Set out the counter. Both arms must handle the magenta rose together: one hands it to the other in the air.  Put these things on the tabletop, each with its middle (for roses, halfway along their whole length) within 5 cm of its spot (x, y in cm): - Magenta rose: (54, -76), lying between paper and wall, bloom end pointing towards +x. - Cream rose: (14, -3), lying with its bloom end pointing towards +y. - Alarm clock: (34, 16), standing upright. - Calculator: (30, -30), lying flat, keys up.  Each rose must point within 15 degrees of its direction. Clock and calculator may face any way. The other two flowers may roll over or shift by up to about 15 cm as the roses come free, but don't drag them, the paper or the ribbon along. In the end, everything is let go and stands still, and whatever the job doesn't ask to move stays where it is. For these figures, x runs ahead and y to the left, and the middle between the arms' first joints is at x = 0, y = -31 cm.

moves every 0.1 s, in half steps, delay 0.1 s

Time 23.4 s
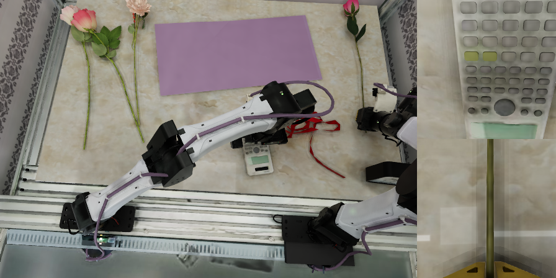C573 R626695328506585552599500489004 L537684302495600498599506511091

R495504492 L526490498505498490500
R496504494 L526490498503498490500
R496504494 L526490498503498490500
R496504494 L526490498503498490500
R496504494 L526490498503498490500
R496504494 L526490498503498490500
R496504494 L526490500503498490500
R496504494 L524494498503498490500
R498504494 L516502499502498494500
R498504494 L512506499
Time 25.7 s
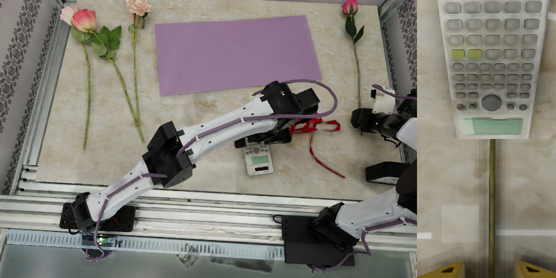C573 R625696327504586551600501490030 L540683303498600499599502511091

R504454502502504500500 L506528498
R506430504 L508526499
R508398497506516496507 L512524501501498492500
R514372497509526491507 L514522501503498492500
R519366483509546489515 L516516503503498490500
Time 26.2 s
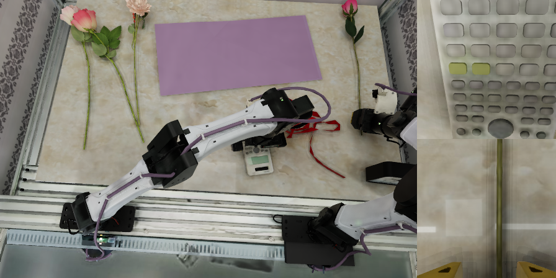C573 R624690324503587549599503489035 L538692302494600498599506511091

R520374471507562489511 L518510503505498488500
R521388454505578492520 L516516503503498490500
R518396447505588492514 L512520501503498492500
R520406436507594489517 L512512501503498492500
R523414426507600489510 L512508501502498494500
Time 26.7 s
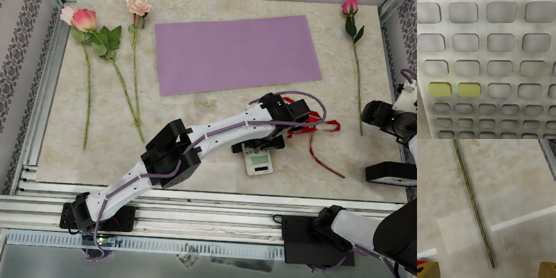C573 R625672317524585547589499455063 L539696302497600499599503511091

R526426416509602487509 L510510501502498494500
R528438408509604485500 L508510499
R527448402511604483500 L506510498
R527458394511604483500 L506510498
R524464388509602481500 L504510498
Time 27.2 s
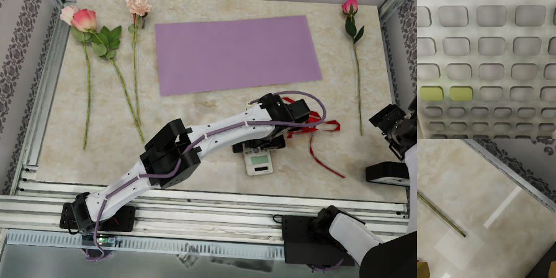C573 R626663302548584527553497415074 L540696303499600499599502511091

R520470384509602481500 L504510498
R516474393507592481500 L504510496
R513474403507582481500 L504510498
R513474425505562482500 L504508498
R512472441505548482500 L504508498
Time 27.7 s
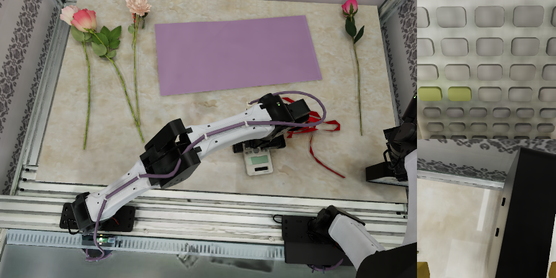C573 R628662286558582500504497400074 L540696303499600500599501511091

R511470459503532482500 L502508496
R512470471503522484500 L502508496
R513470479503516484500 L502508496
R513470485503512484500 L502508496
R513470485503512484500 L502508496
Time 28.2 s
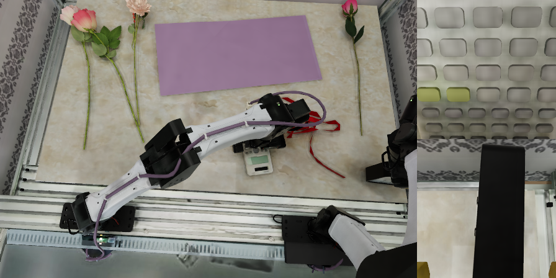C573 R628662282558581493492498400074 L540696303499600500599501511091

R513470487503510484500 L502508496
R513470487503510484500 L502508496
R513470487501508484500 L502508496
R513470487501508484500 L502508498
R513470487501508486500 L502508496
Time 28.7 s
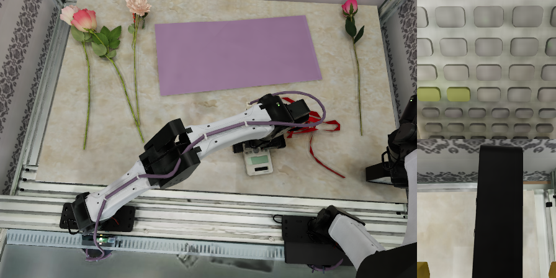C573 R628662281558581493491498400074 L540696303499600500599501511091

R513470487503508486500 L502508496
R513470487503508486500 L502508498
R513470487503508486500 L502508496
R513472489503508486500 L500508496
R513472489501508486500 L500508496
R511474489501508486500 L500508496
R511476491501508488500 L500508496
R509478491501506488500 L500508496
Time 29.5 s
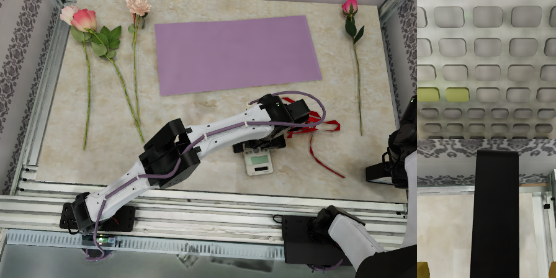C573 R628661281560580493490498401074 L540697303500600500599500511091

R510478493501506488500 L500508496
R510478493501506488500 L500508496
R510478493501506490500 L500508496
R510478493501506490500 L500508496
R510478493501506490500 L500508496
R510478495501506490500 L500508496
R510478495501506490500 L500508496
R510478495501506490500 L500508496498498500460
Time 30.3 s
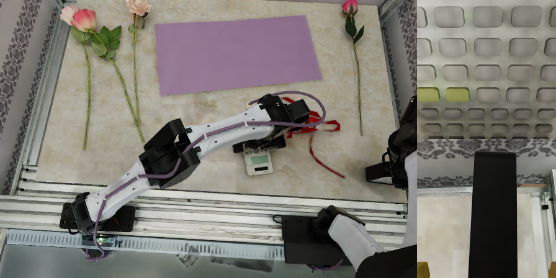C573 R628661280560580492489498401074 L540697303500600500599500511091

R510478495501506490500 L500508496498498500460
R510478495501504490500 L500508496498500500460
R510480497503504490500 L500508496498500500460
R508482499503502492500 L500508496498500502460
R506484500504502494500 L500502496
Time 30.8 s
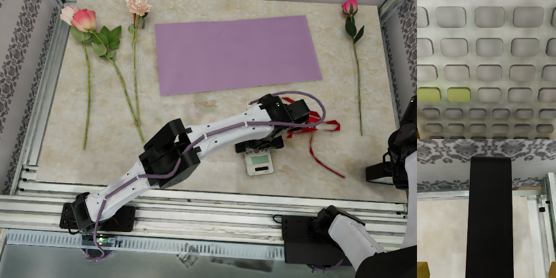C573 R629661280561579491488498401074 L540697303500600500599500511079

R504486502504502494500 L500496496
R504486502504502494500 L494482500
R504486502504502494500 L486468505
R504486502 L467452516
R504488502 L450436528
